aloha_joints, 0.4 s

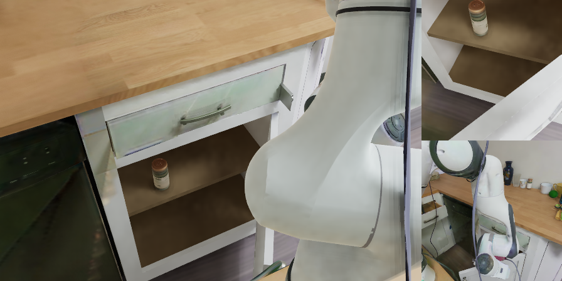R joints -36 35 -2 -143 115 150 -124, 312 -193 -237, 42 21 -88, 33 -94 -7, 0. Camera -171 270 595, 61 -30 -73, -45 -89 0
[-0.622, 0.611, -0.032, -2.488, 2.004, 2.626, -2.172, 0.00]

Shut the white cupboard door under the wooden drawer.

[-0.541, 0.791, -0.058, -2.371, 2.139, 2.580, -2.258, 0.00]
